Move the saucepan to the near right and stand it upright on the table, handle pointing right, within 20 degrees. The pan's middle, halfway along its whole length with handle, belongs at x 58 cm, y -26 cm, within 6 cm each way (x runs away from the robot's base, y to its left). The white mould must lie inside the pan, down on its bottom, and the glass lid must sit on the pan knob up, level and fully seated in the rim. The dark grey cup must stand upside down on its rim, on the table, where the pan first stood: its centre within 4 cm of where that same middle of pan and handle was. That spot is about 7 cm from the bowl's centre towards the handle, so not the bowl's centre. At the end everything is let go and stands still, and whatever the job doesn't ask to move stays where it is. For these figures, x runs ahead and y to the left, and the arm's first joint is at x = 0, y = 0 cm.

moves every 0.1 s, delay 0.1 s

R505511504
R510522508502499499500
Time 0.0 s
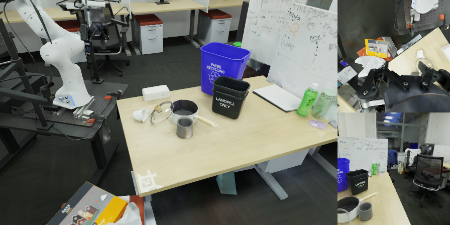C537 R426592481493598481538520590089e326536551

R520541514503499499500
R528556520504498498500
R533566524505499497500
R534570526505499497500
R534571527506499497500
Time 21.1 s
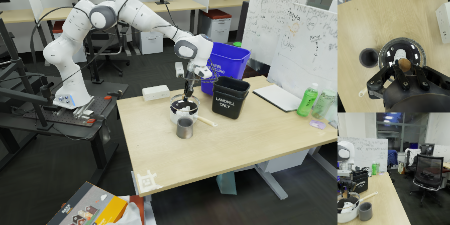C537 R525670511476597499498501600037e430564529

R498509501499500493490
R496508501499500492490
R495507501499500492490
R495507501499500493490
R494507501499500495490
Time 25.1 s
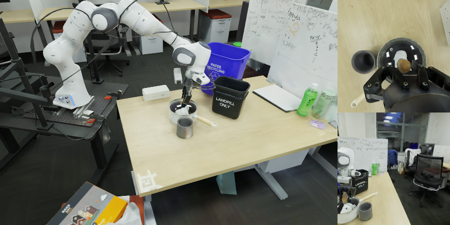C537 R523679512475597499498500600056e431566529

R502496499
R501496499
R500497499
R499497499
R498497500
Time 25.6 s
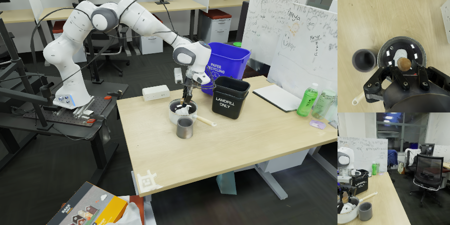C537 R524679512476597499498500600056e431565529

R498497500
R498485500
R498474501
R496455497500501497500
R494440494500501496500
R489451485499503489500
R484468478499504484500
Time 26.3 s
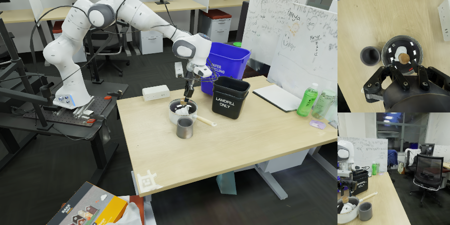C537 R527667510481598498499501600056e428560529

R480490473499504479500
R476504471499505478500
R474509472499505477485
R474508473500505476485
R476505474500504475487
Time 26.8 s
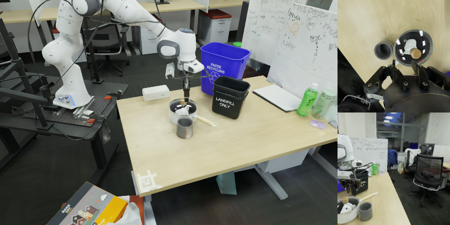C537 R527663498509599495506504600048e416548526

R477503473500504475500
R478502472499504475500
R479502472499505476500
R480503471498505476500
R481504469498505476500
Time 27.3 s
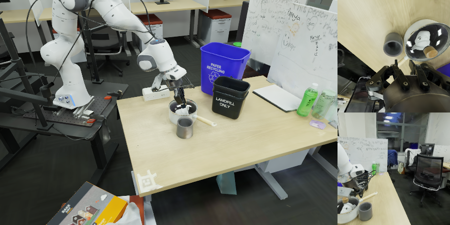C537 R524664486542591493513502599040e408543521

R481515463497504479500
R483527455498504481500
R487537457499503488500
R492542464500502493500
R499532479500500496500
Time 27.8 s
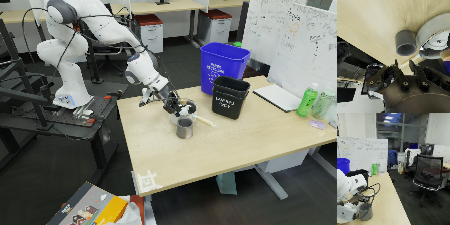C537 R517669472561578487519501598040e403547503

R506519492
R509509498
R508504499
R506503497
R503505496
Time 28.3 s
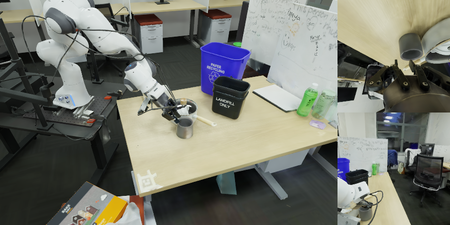C537 R517674469564576488519500598040e403553495

R501506497
R500505498
R499503498
R499501498
hold
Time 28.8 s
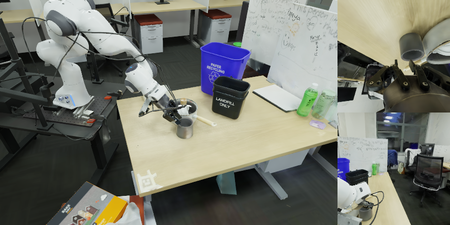C537 R518676469564576488519500598040e404554494

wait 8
R504508501
R510517501
R518528502
R526538502
R528539500
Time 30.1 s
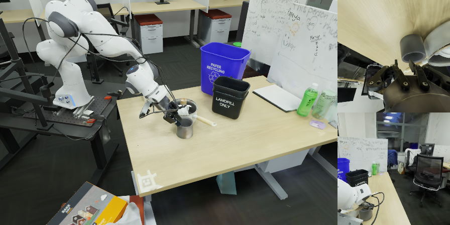C537 R519679469563577488518501598040e406557493

R527537498
R521526497
R515516496
R510508497
R506504498
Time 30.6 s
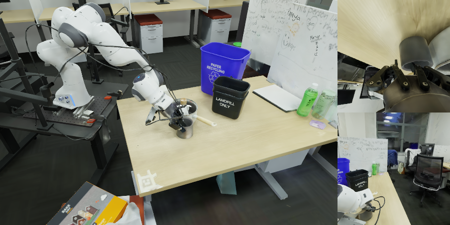C537 R525688469563577488519500598040e414565492

R505503500
R504504501
R503504501500500500460
R502503501500500500460
R501502500500500500462
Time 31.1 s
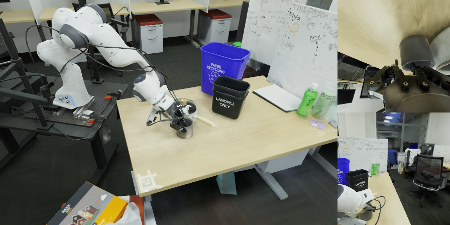C537 R526689468563576488519500598033e414566492

R500501499500500500472
R500500499500500500482
R499500500501500500484
R499500500501500500484
R499500500501500500484
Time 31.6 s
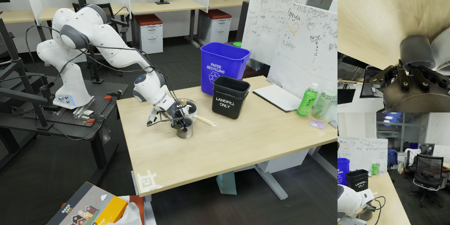C537 R527689468564576488519500598017e414567491

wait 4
R499489495
R500479490
R494463484503503502490
R488448479506504504490
R475451486511508508490
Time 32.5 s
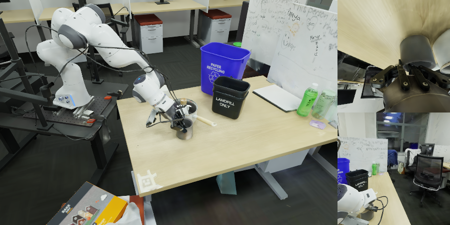C537 R526687464563577488519499598017e412565491

R464459494515512511490
R455473504517515513490
R449483510518516514490
R448488513518517515490
R449489514518517515490
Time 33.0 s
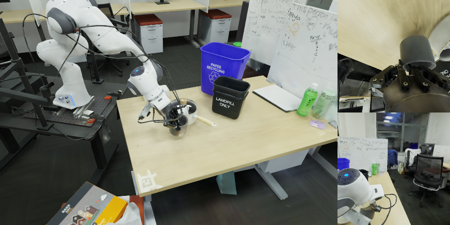C537 R515679460551586496532485593017e405553496

R453488516518517515490
R457487518518517514490
R460487521518518514490
R463487524518518513490
R466488527518518513490
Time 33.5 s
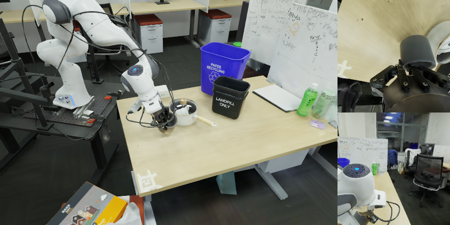C537 R500681462534593509552473581017e401547501

R469489530518518513490
R472489532518517514490
R475489534518517514490
R478489535518518513490
R481488534518518513490
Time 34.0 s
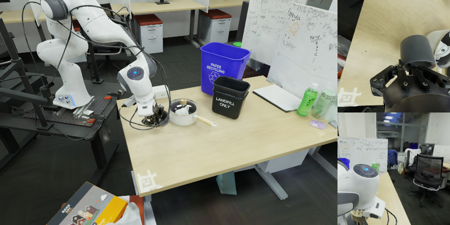C537 R488683471520595525571468563017e400545503

R482488533518518513490
R483488532518518513490
R484488532519518513490
R485489532519518512490
R486490532519517512490
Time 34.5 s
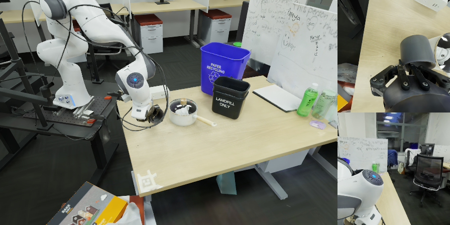C537 R479683481510590542587472540017e399545503

R486492532519517512490
R486493532520518513490
R486494532520518513490
R486495531520518513490
R486495531520518513490
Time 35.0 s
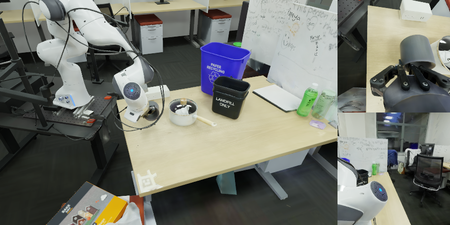C537 R471684490505580560596481518017e399546501

R486495531521518513490
R486494532521518513490
R488502529518516512490
R490510526516514510490
R496518519511510507490
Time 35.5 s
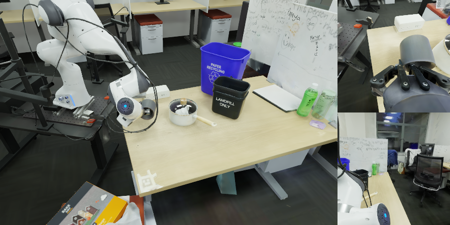C537 R464687499505566575600495498017e400550496

R501523514508507504490
R505519509505506502490
R510515505503505500490
R512506502501504499490
R512500501501503499490
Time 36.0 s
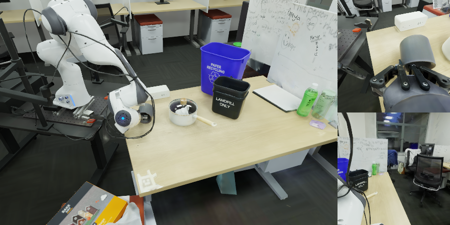C537 R460696503505561579600501493017e403556491

R511499501500503499490
R510499501500503499490
R510499501500503499524
R510499501500503499524
R509499501500502499524
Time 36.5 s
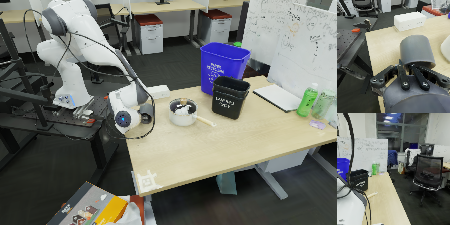C537 R461696503506561579600501492021e403556491

R506500501500501499515
R502500501500500500506
hold
hold
hold
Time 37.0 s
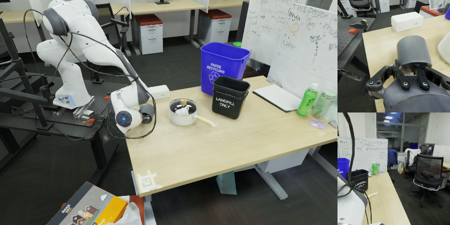C537 R464696503508560579600500490040e404557491

hold
hold
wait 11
R499494493
R498490484
R497484474
